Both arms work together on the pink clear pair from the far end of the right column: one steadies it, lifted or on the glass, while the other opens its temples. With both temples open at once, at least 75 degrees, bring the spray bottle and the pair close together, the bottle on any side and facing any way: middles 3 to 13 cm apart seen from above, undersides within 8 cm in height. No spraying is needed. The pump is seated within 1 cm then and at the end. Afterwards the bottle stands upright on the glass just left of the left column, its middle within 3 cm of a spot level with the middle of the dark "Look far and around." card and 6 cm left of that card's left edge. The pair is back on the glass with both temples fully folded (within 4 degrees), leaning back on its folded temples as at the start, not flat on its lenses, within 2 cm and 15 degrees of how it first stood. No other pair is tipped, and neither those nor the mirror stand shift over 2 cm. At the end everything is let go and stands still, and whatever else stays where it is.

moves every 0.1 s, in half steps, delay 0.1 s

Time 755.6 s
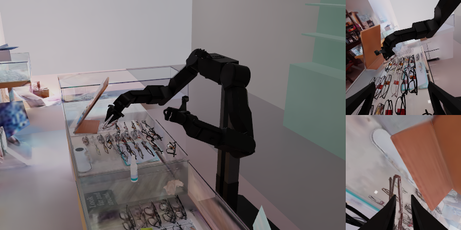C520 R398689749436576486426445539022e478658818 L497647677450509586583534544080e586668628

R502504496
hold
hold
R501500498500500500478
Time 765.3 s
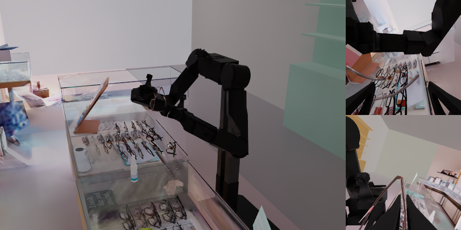C520 R478624701555468423417466455008e480670796 L493656710451507587582536544080e580679641

L492510494504498495500
L505470493
L514434493
L530412500
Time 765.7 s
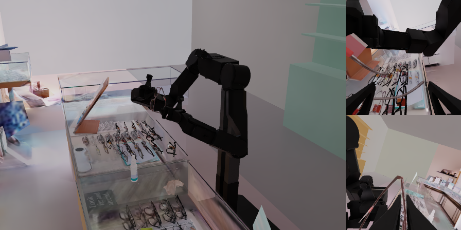C520 R477625700555468422417466456008e480670796 L492653708449507585583529547080e579678640

L547398512496504509500
L554416521497504507500
L557432524497506507500
L550444521499506506500
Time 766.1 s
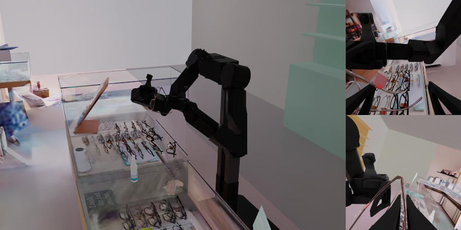C520 R477625700555468422417466456008e480670796 L498638710448507585582531548080e577674634

L536450513499506506500
L523474503500506504500
L511498496498504506500
L500518470
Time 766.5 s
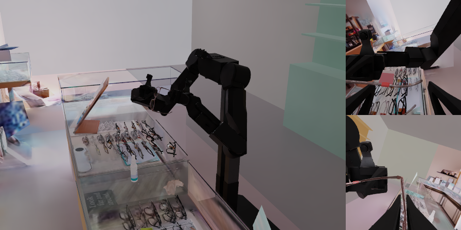C520 R478625700555468423417466456008e480670796 L502632711450506586582534546080e577672632

L491526446
L484530441498492495500
L488524451500494496500
L496514463
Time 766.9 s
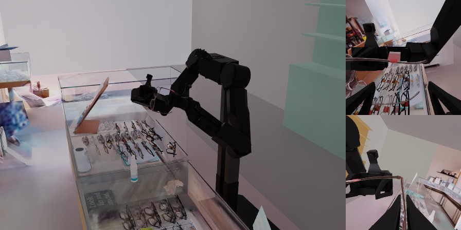C520 R478625700555468423417466455008e480670796 L501636703451506587583535544080e581669629

L492516462
L494512467
L497510472
L499508478
